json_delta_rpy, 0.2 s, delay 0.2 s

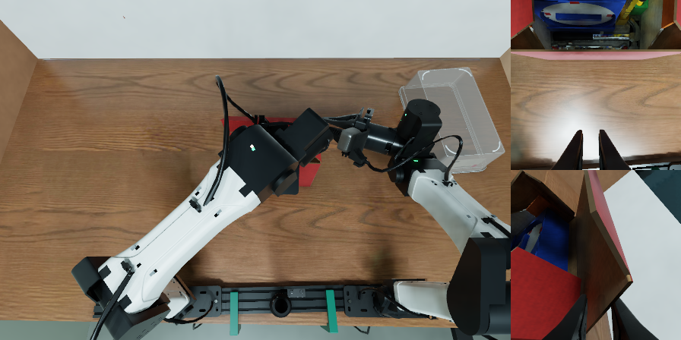R 375 -96 237, 41 90 -14, 59 -15 79, 17. L 241 36 261, 32 -1 -95, -5 -100 -1, 12. Camera 32 53 820, 37 2 -93, 0 -100 -2

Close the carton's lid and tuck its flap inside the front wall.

{"right": {"position": {"x": 0.3, "y": -0.5, "z": 0.3}, "rotation": {"roll": 0.0, "pitch": -0.1, "yaw": -0.1}, "grip": 0.17}, "left": {"grip": 0.12}}
